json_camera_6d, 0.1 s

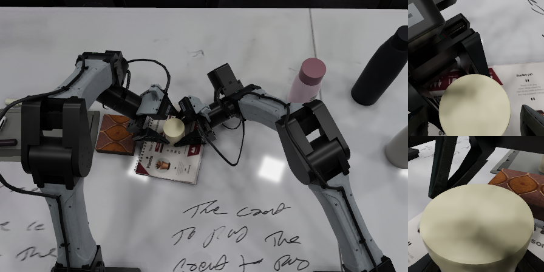R -72 -3 951, -89 46 5, -41 -82 40, 49. L -85 -24 915, 78 44 44, -27 88 -39, 76. Camera 900, -1 -42 -91
{"right": {"position": [-0.072, -0.003, 0.951], "rotation": [-0.225, -0.332, -0.916, -0.405, -0.823, 0.397], "gripper": 0.049}, "left": {"position": [-0.085, -0.024, 0.915], "rotation": [0.563, -0.184, -0.806, -0.272, 0.879, -0.391], "gripper": 0.076}}

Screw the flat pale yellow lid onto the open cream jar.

{"right": {"position": [-0.075, -0.001, 0.950], "rotation": [-0.225, -0.340, -0.913, -0.408, -0.818, 0.405], "gripper": 0.007}, "left": {"position": [-0.087, -0.020, 0.903], "rotation": [0.554, -0.229, -0.801, -0.272, 0.859, -0.434], "gripper": 0.076}}
